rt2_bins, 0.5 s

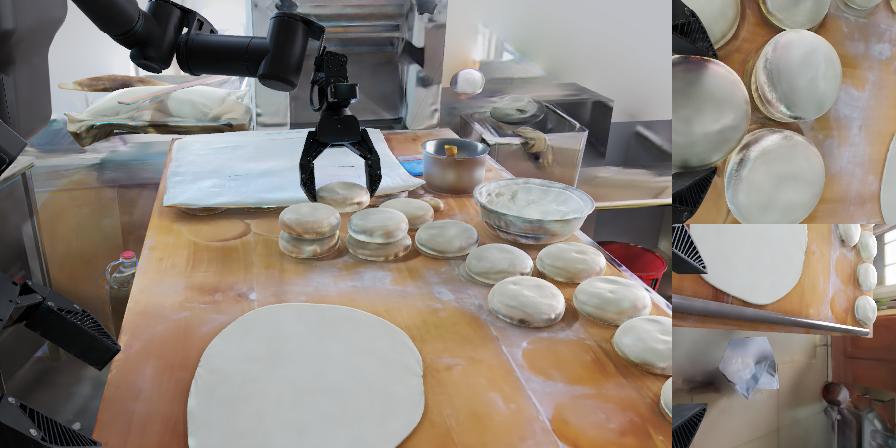R 246 -471 163, 71 10 -70, 14 -99 0, 108. L 438 234 43, 6 -47 -88, -99 -13 0, 96. Camera 389 -865 487, 3 92 -40, 100 -3 0

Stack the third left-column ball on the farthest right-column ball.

0 128 128 128 128 128 128 1 172 108 155 127 128 184 38
